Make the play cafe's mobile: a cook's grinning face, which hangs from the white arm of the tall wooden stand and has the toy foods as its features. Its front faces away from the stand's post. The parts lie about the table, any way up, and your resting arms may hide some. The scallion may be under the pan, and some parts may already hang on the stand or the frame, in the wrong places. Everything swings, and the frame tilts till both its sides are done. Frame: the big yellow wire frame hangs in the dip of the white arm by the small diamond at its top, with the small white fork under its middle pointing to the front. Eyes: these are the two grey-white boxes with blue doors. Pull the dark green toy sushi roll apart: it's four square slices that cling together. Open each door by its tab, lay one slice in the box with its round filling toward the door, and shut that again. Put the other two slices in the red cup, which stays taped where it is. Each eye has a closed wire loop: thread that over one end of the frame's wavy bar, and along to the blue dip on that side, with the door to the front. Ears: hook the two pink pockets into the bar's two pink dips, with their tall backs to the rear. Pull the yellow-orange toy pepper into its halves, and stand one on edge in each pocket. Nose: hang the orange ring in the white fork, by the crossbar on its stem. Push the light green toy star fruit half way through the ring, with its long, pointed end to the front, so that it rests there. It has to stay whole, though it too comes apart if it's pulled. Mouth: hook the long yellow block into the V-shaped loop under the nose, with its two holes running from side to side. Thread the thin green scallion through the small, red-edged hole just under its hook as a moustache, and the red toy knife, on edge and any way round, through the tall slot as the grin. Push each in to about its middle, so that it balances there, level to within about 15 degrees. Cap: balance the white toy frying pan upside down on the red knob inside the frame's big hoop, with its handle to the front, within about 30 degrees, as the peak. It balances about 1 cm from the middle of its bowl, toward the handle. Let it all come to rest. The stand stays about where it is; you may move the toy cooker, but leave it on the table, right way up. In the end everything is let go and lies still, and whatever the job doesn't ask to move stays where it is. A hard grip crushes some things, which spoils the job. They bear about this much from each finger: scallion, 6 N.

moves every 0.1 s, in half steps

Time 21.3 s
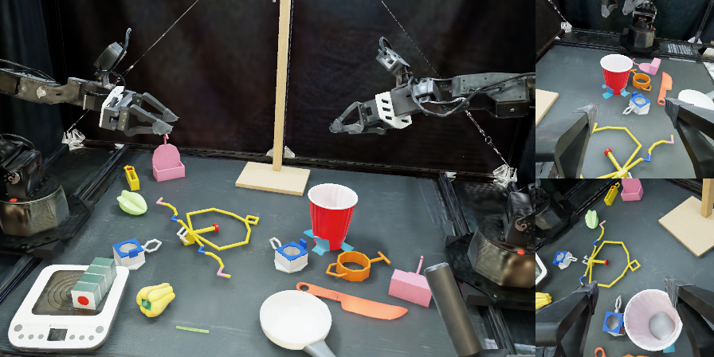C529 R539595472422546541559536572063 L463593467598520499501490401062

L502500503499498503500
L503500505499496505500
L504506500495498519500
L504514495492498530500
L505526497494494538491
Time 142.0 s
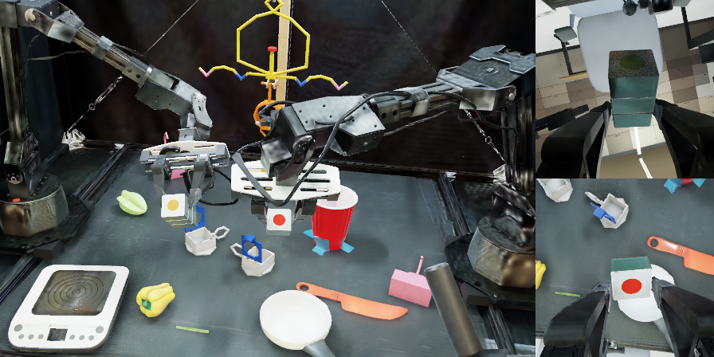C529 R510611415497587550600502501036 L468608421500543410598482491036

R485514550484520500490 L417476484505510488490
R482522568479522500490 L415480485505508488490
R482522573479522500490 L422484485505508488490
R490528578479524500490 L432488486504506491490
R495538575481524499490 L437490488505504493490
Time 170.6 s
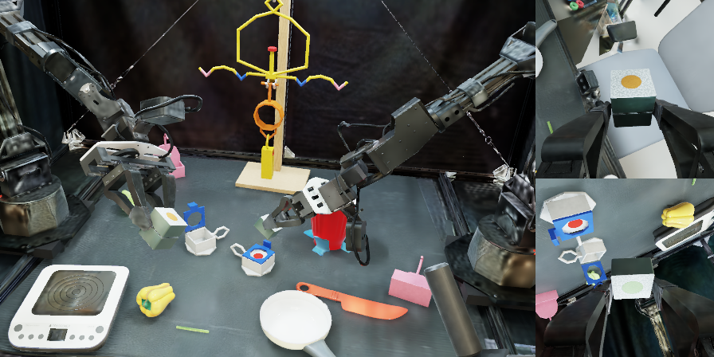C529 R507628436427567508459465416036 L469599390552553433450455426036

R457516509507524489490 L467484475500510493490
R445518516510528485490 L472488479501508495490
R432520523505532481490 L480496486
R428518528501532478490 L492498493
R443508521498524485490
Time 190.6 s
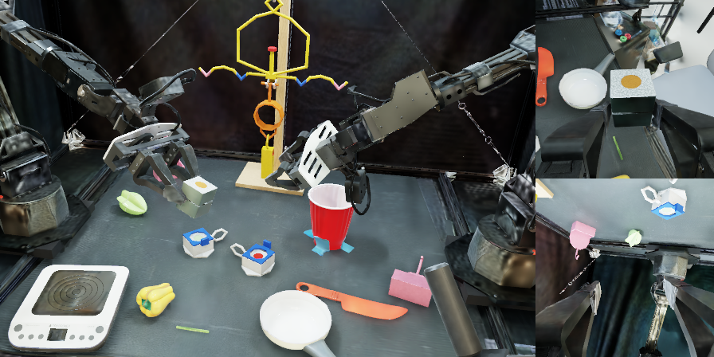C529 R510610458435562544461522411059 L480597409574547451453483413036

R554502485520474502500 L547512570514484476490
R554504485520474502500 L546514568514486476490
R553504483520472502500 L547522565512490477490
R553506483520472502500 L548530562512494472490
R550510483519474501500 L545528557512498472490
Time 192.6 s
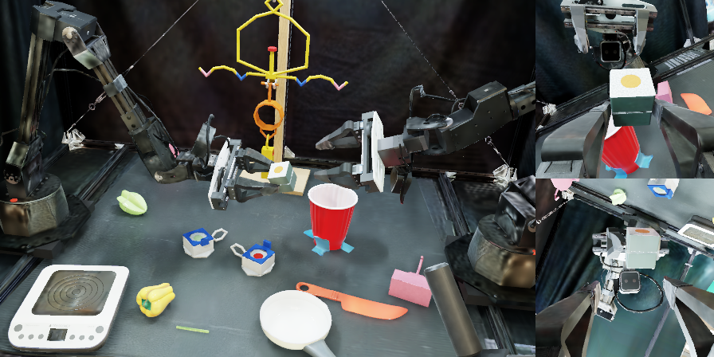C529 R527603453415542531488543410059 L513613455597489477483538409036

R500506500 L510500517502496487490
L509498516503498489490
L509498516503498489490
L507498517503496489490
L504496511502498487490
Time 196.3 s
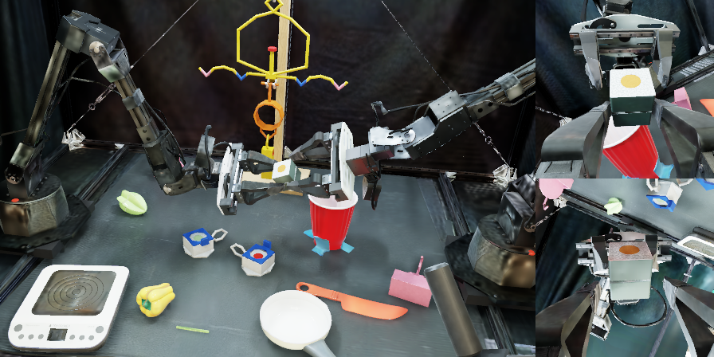C529 R515611457416545530491543410059 L515614459595478479490543410036

R494494501
R496496500
R498496501
hold
hold
hold
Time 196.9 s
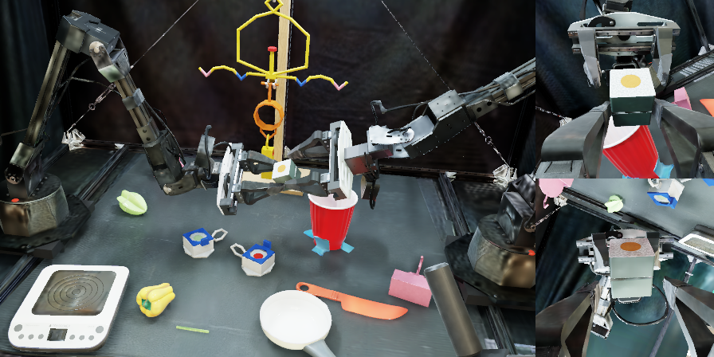C529 R515610457415544530491542410059 L515614459595478479490543410036

R500500500498502501460
R500498500498502501460
R500500500500500500460
R499500498500500500465
R499500498500500500465
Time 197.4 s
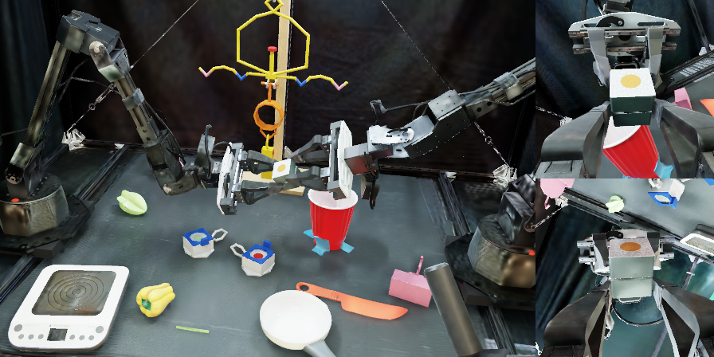C529 R515610458416544530490542410036 L515614459595478479490543410036

R499500498500500500465
hold
hold
hold
hold
hold
hold
hold
hold
hold
L500500500500500500508
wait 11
R497492495499498503490
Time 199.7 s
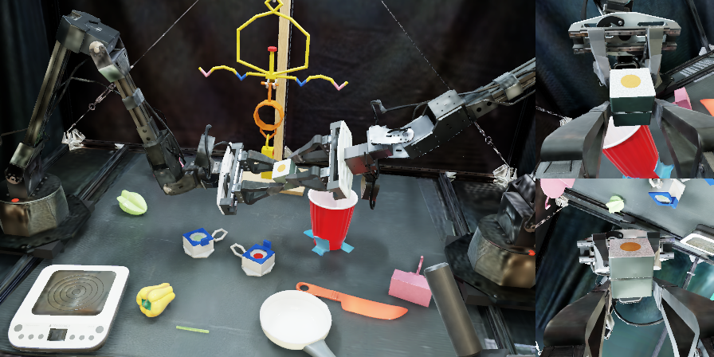C529 R515610458416544530490542410036 L515614459595477479490543410036

R495482487
R488474484
R484466481
R479458484
R477452484 L503504501
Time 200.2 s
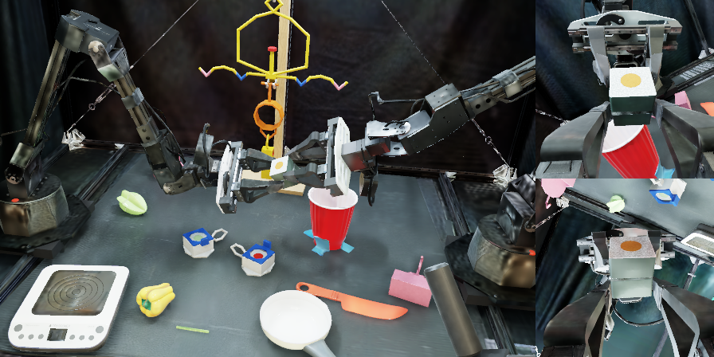C529 R513607457416545531490542410036 L515613459595476478490543410037

R480458486500498507490 L503508501
R494480490 L503506501
R500490493 L501504502
R503494494 L501504502
R503494494
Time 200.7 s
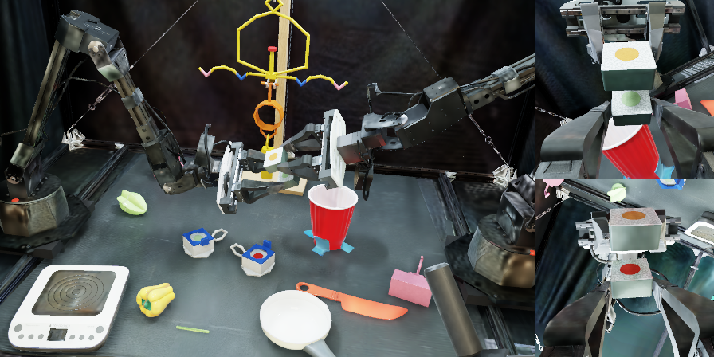C529 R511604456415543531488542410036 L515613459595477479490543410036

R502494492
R502496496
hold
hold
hold
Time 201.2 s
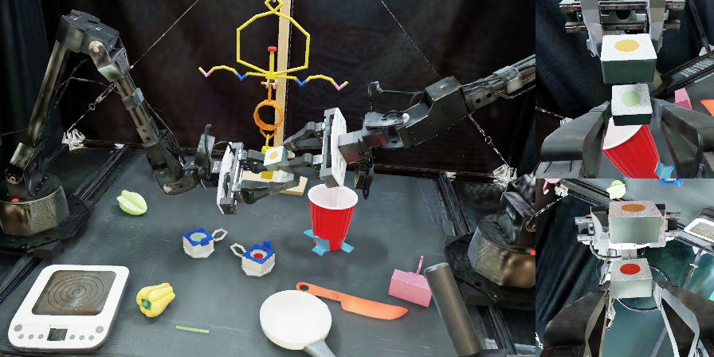C529 R511602455415543530489542410036 L515614459595477479490543410036

R502504499
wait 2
L498500473
L499502447500504500500
L495502420500508500500
L492504410500508500500
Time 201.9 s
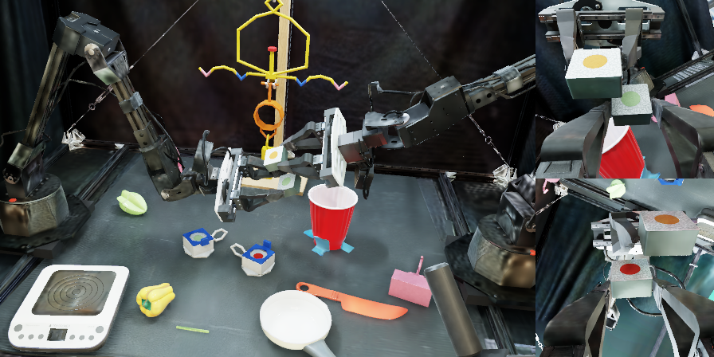C529 R511602455415542530489542410036 L515614450595477477488543410036

L491504417
L488504419503504501500
R501504502 L485502418
R502504508 L481500407504506500500
R501502506 L479500408504504500500
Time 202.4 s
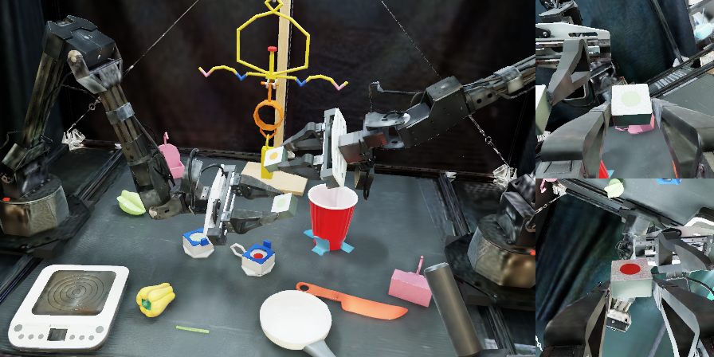C529 R511602455414543530489542410036 L512615432594478474486545412036

L480500417504500500500
L478500422504498500500
L479486424506490499500
L480472426510482497500
L487474450507486496500
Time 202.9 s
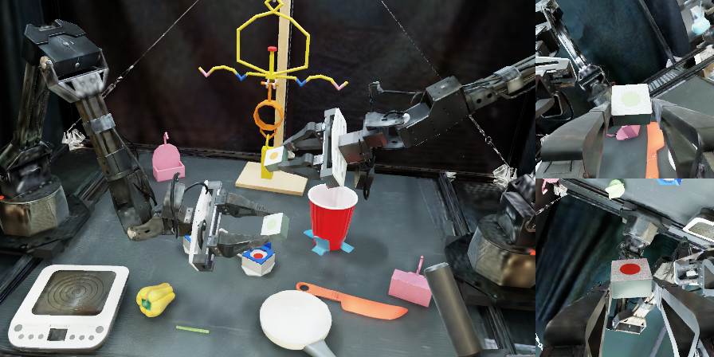C529 R511603455415543530489541410036 L508614416595479478491551414036

L489446474500486493500
L493424500499482491500
L490418527494494490500
L483430547491510492500
L485452557492512493500
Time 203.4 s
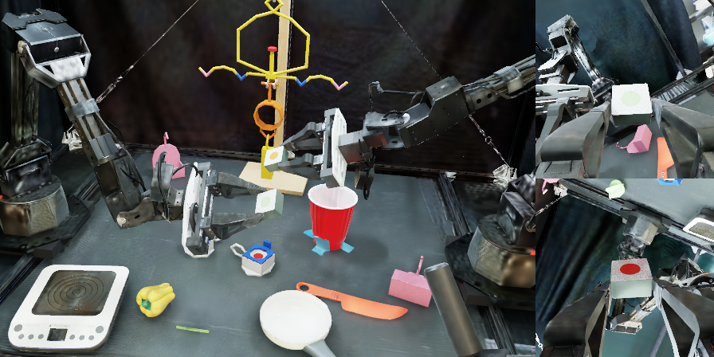C529 R511603455415543530489541410036 L506602418595474481497549413036

L497462574494512497500
L501466573493516500500
L501470569493516500500
L503472572496514500500
L503470570496516500500
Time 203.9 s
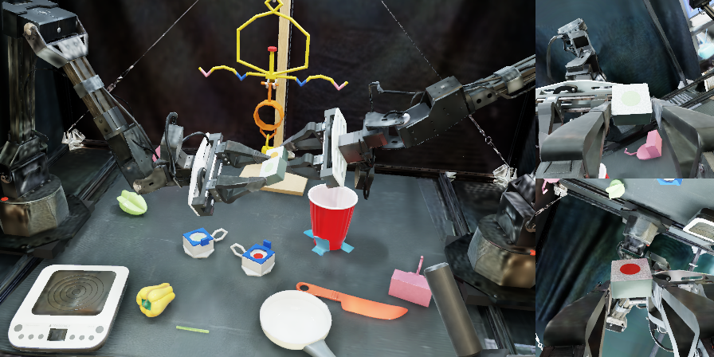C529 R511603455415543530489542410036 L507595432592471473487544411036

L505480564499512503500
L503492556500508504500
R499518519494494494490 L498500529502506503500
R497532539488488491490 L495500512
R511530563484482481490 L495498503
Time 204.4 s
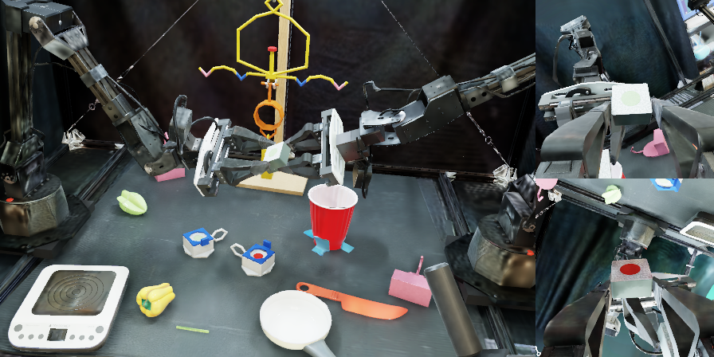C529 R511606459415547524494537407036 L508594441591473469482544412036

R525520571487476473490 L495496503
R519502549492482482490 L495496503
R522488529497482479490 L496496505
R524482509497478474490 L496500505
R535484505498480464490
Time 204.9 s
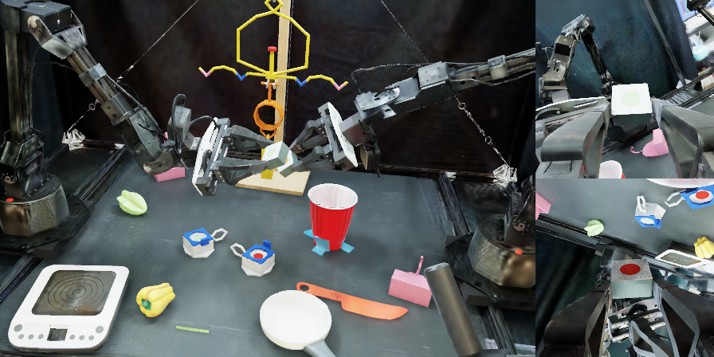C529 R518611467426566508515529405036 L508593441591473468482543412036

R541486506501484462490
R541494499502486460490
R538498494501488458490
R538500499501492458490
R538504501502494455490
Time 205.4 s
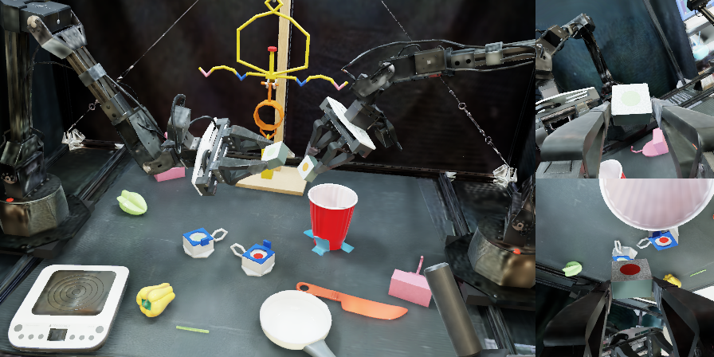C529 R528613467451587502532519407036 L508594441591473468482543412036

R536500502502496455490
R534498503502496455490
R533494504501496458490
R529494506499498459490
R518492503500500472490
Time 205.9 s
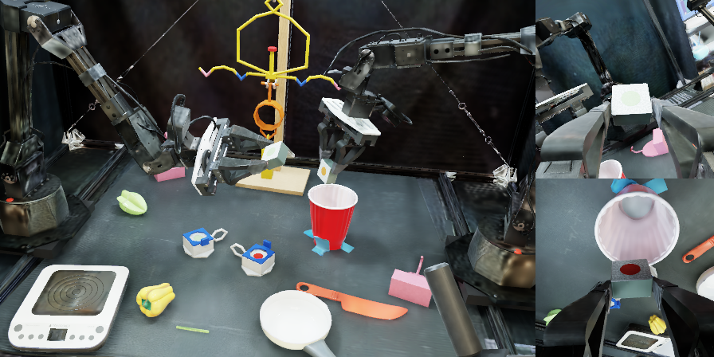C529 R537615469483599501539507408036 L508594441591473468482543412036

R513494502500500477490
R512496500501500478490
R510496501501500481490
R504498500500502488490
R501502497500502493490
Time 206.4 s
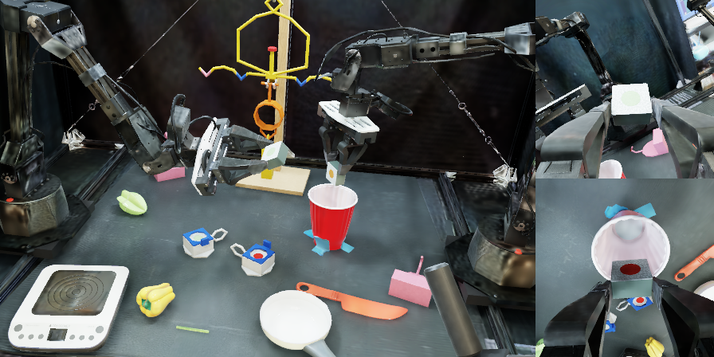C529 R540616470498600500540501408036 L507593441591473468482543412036

R498504497500502496490
R498506497499502494490
R498502497
R496496498
R492490498
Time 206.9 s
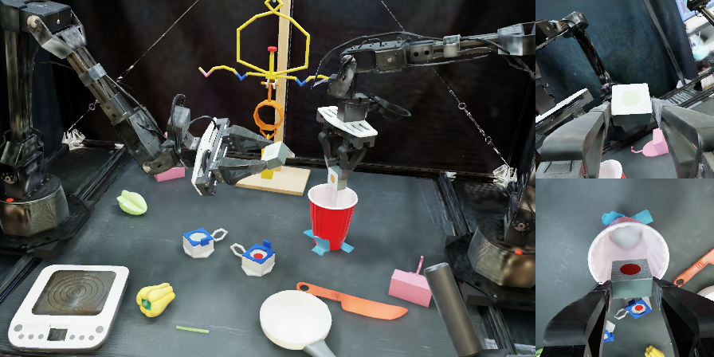C529 R541619470502600499539499408036 L507593441591473468482543412036

R492490498
R494488497
R496492498
R497494499
R497496499
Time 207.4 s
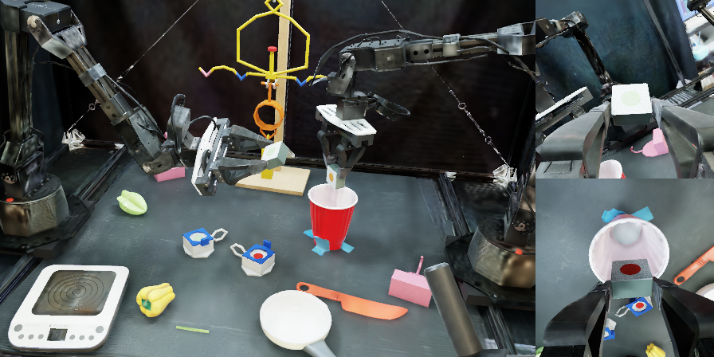C529 R540618469501600500539499408036 L507593441591473468482543412036

hold
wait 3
R500520500
R500544500
R502568499
R505580497
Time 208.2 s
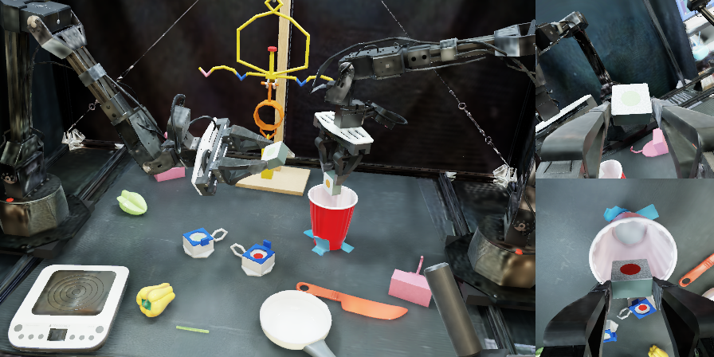C529 R539623470499600500539501408036 L507593441591473468482543412036

R507560496
R509554495
R509554495
R510546497
R510542497
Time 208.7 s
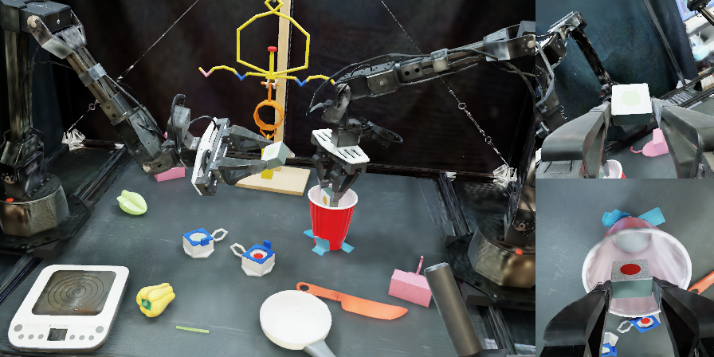C529 R539632470499600500539501408036 L507593441591473468482543412036

R511542496
R511542496
R511534496
R511530496
R511530496
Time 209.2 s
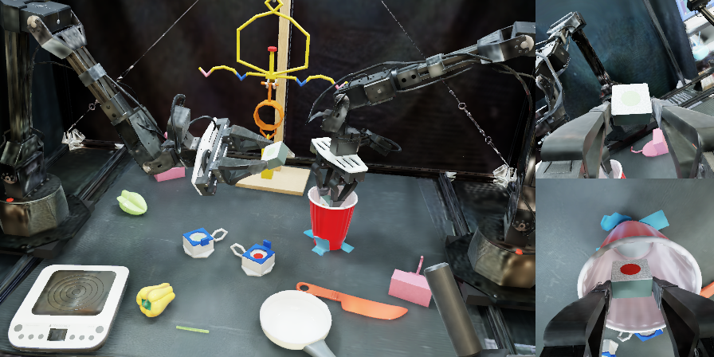C529 R538636470499600500538501408036 L507593441591473468482543412036

R511532496
R513532495
R513530495
R511524496
R513520495
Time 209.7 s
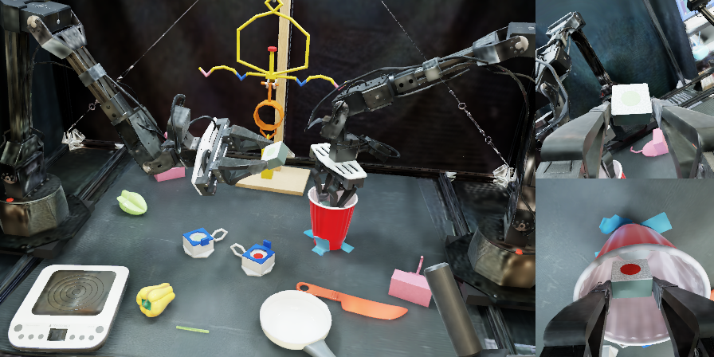C529 R538639470499600500538501408036 L507593441591473468482543412036

R513516495
R511514496
R511514496
R511514496
R510512497
R506506499
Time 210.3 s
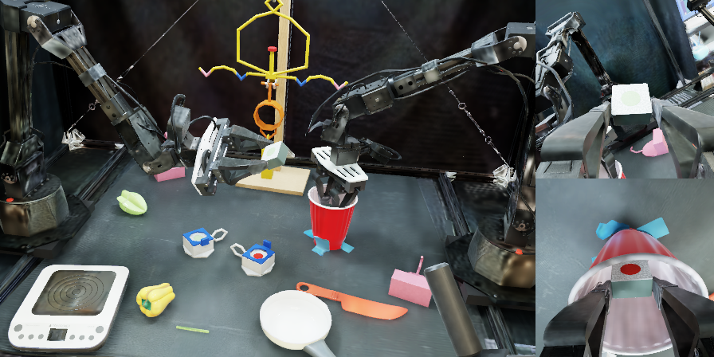C529 R540641469500600500539500408036 L507593441591473468482543412036

hold
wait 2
R500500500500500500514
R500500500500500500508
R500500500500500500506
hold
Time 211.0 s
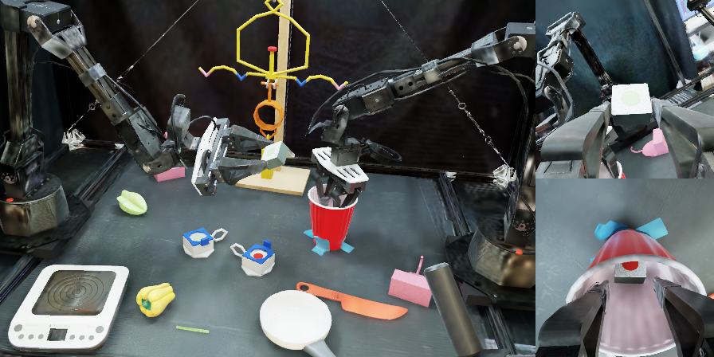C529 R540641469501600500538500408041 L507593441591473468482543412036

hold
hold
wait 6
R497468502501498502500
R492434502503498505500
R492408502503500505500
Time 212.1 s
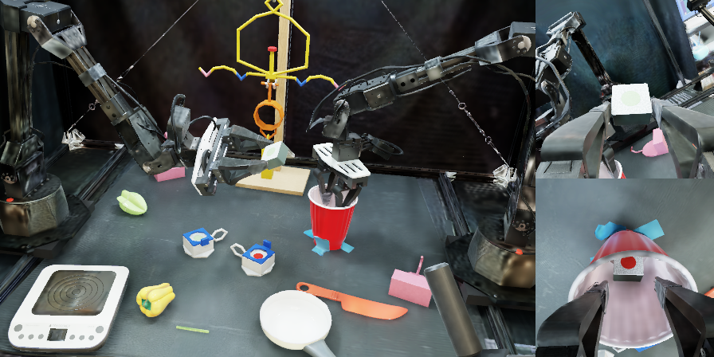C529 R541637469502600500539499408042 L507593441591473468482543412036

R488398503502500508500
R491418501500502504500
R496436500499502503500
R496460500
R491470501
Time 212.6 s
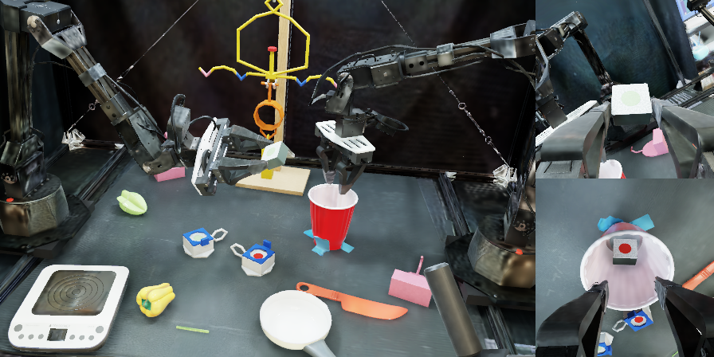C529 R541626469503600500539498408043 L507593441591473468482543412036

R489478502
R489480502501502506500
R489480502501500506500
R489482502501500506500
R491484501
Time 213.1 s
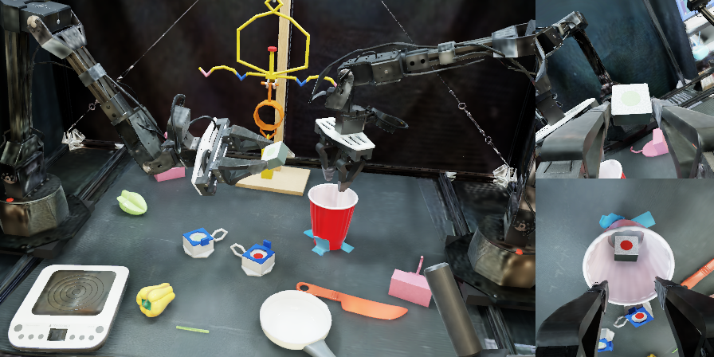C529 R541624469502600500539499408043 L507593441591473468482543412036

R493490500
R497496499
hold
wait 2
R516498477499492505500 L512500500499498510500
R533494453500482512500 L523502503498494517500
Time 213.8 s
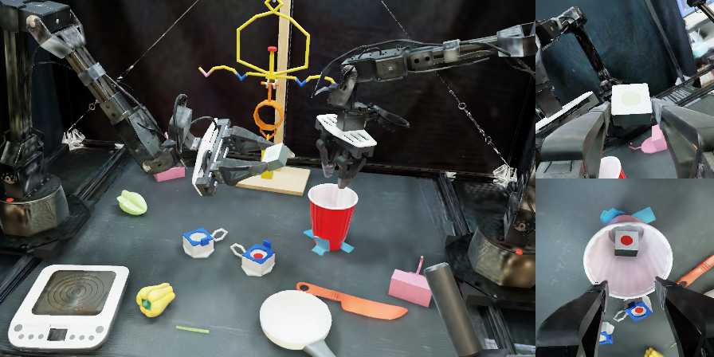C529 R541622468498600501541501409043 L508595441592477469481543411036

R550494434499474514500 L531502514498490524500
R555494427499470514500 L533502520497488527500
R550498434501474513500 L530502520499490526500
R551500436501474513500 L529504518499490526500
R553502432501472513500 L532504519498490529500
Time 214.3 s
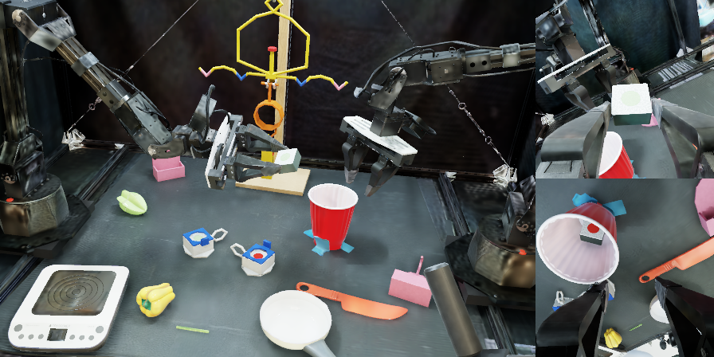C529 R550618454484599500557510419043 L514598445597498477480538410036

R550502439500474512500 L529502518498490524500
R551504436500472512500 L528502521496490525500
R552504435500470512500 L529502522497490527500
R549506437499472510500 L528498521498490524500
R550506439500472512500 L527502523497490527500
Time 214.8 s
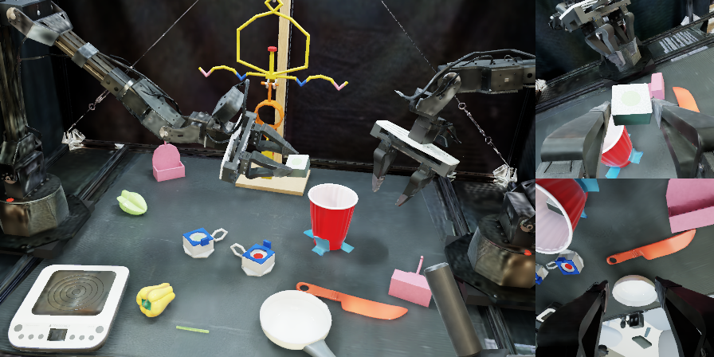C529 R559615441470595496571519432043 L519602449597520484478532408036

R553508437501472513500 L530506524496490530500
R547508445502474511500 L528506525496490525500
R547508445501474509500 L531508530498486529500
R549510444501474509500 L532514532497484534500
R544508449500476507500 L533518534494484541500
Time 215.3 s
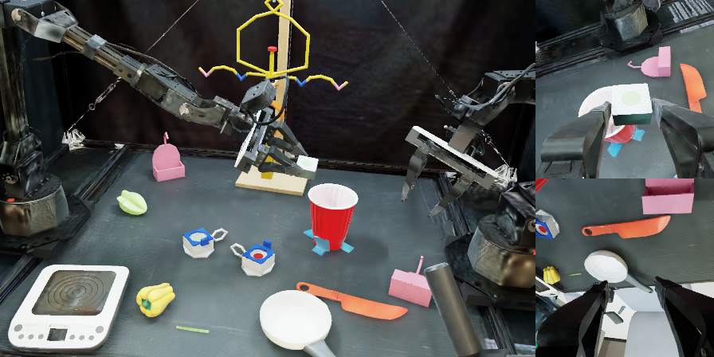C529 R569612428458590489579530446043 L524606455590543492480524405036

R533504458501478506500 L534520535492484542500
R519510477503488501500 L534518538496486541500
R510516490502492496500 L532518535499488542500
R504522500505498493500 L530514531495490542500
R504520502504500491500 L528512528492490542500
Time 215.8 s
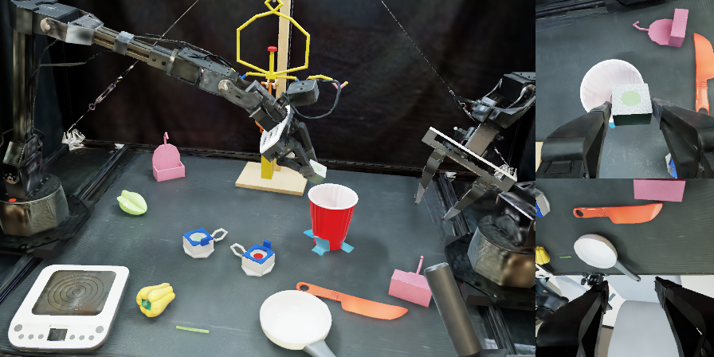C529 R572610424455588486581534452043 L529611462571570497484513402036

R501522502502500492500 L523508528492492542500
R503522501502498492500 L522504529492492542500
R501518502503500494500 L517506525492494535500
R501510502 L515506521493496527500
R500506500 L513504515495496519500
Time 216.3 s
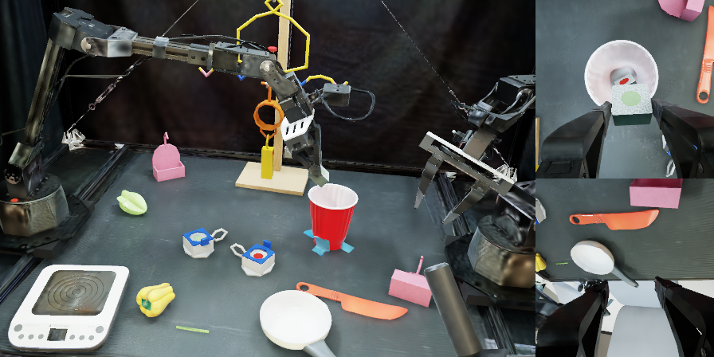C529 R572612424458590487582532452043 L532615467549587496487503401036

L512502509497498511500
L512502505
L512502505499500503500
L513502506
L510500506
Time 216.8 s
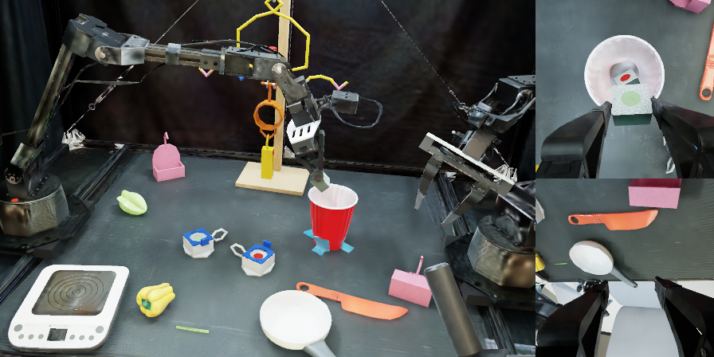C529 R572612424458590487582532452043 L533618468543590495487501401036

L510494506
L509488504
L510486501
L508486502
L507486500
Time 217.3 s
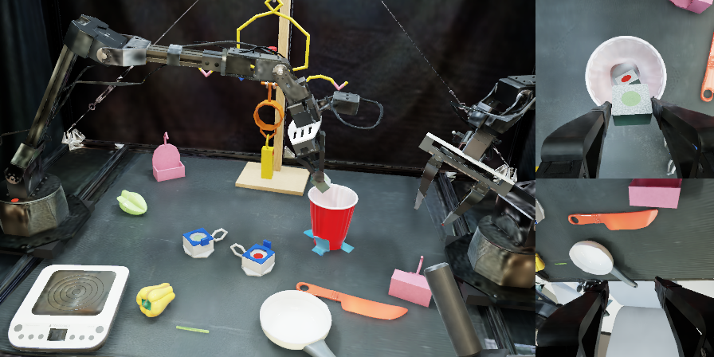C529 R572612424458590487582532452043 L534618469543590495488501401036

L505490501
L504494502
L504494502
hold
hold
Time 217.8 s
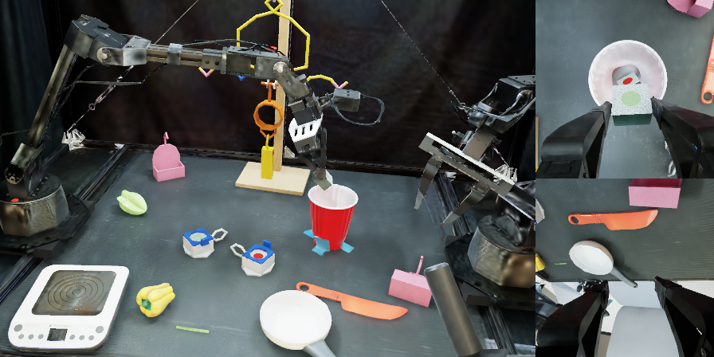C529 R572612424458590487582532452043 L534617469544590495488501401036

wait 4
L509524492
L522544487
L529560490
L529558490
L523544491
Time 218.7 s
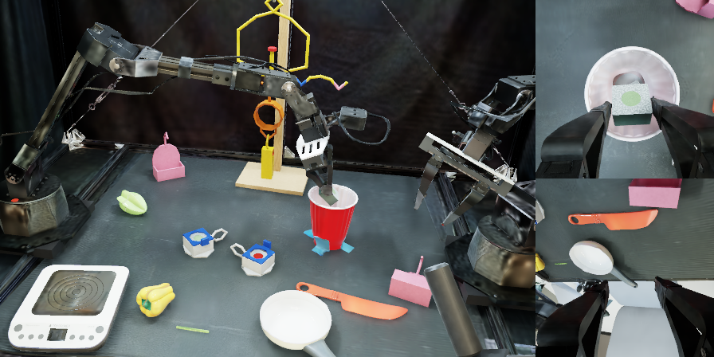C529 R572612424458590487582532452043 L539627469544590495488501401036

L520532491
L517528490
L515526489
L510518490
L510514490
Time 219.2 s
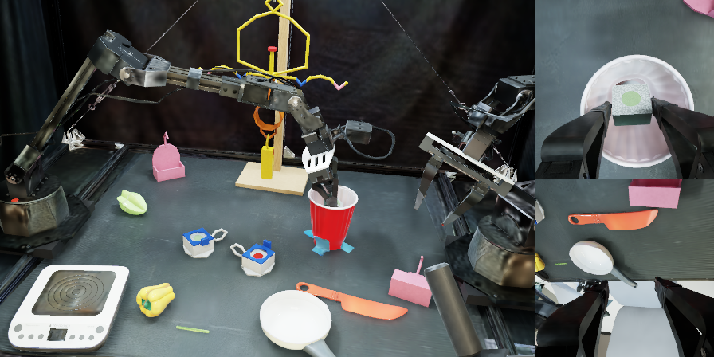C529 R572612424458590487582532452043 L542633469544590496488501401036

L508512491
L508514491
L508512491
L508514491
L507510492
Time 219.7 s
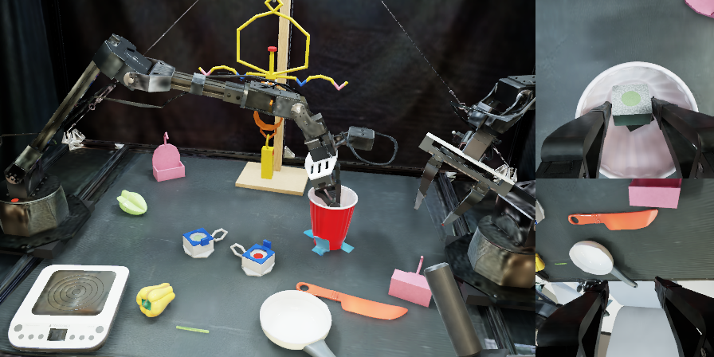C529 R572612424458590487582532452043 L543636469544590495488501401036

L505506493
L501500495
L501498495
L500498496
L500498496
L500498496
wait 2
L499498498501500502514
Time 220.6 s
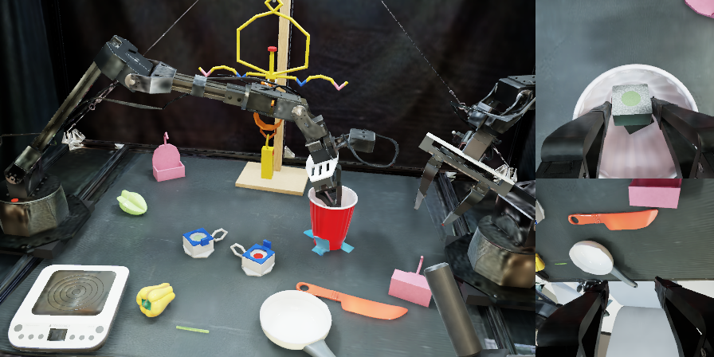C529 R572613424458590487582532452043 L544637468544590495488501401038

L499498498501500502508
hold
hold
hold
hold
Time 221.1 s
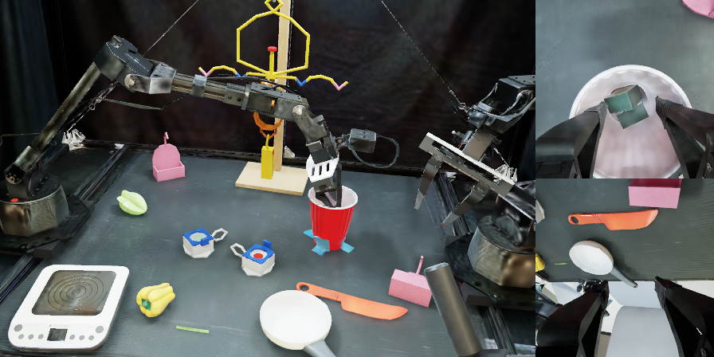C529 R572613424458590487582532452043 L544636467544590495487501401045

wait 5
L490476506
L476454510
L467434510
L465420507
L470432501
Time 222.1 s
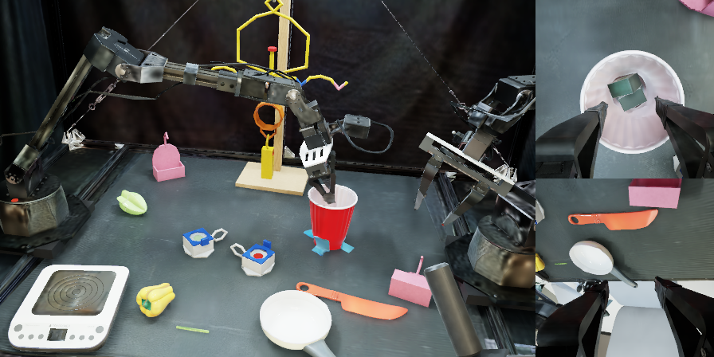C529 R572613424458590487582532452043 L539628469543590496488501401044

L477446500
L485466497
L490480499
L495486499
L496486500
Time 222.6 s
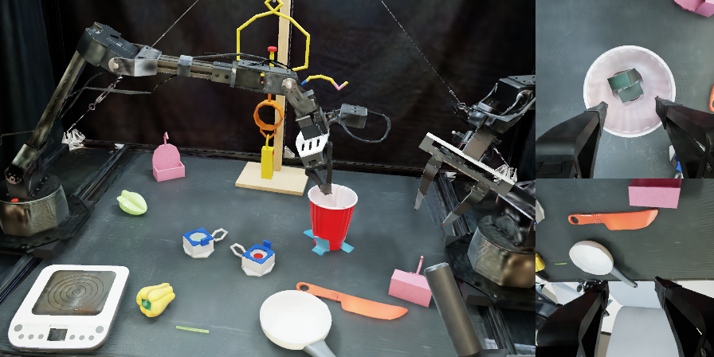C529 R572613424458590487582532452043 L538625469543590496488501401044

L495486499
L495486499
L496490498
L497494499
hold
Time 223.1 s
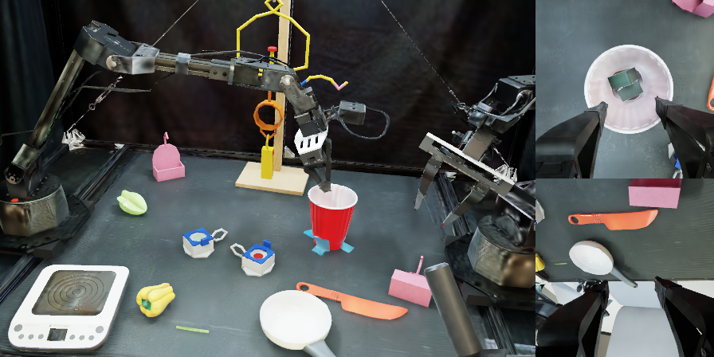C529 R572613424458590487582532452043 L537623469543590496488501401044

hold
hold
hold
R490500503502492499500 L484492477499506498500
R479500508505486497500 L467484452499512498500
R476496510503490498500 L470484448501512497500
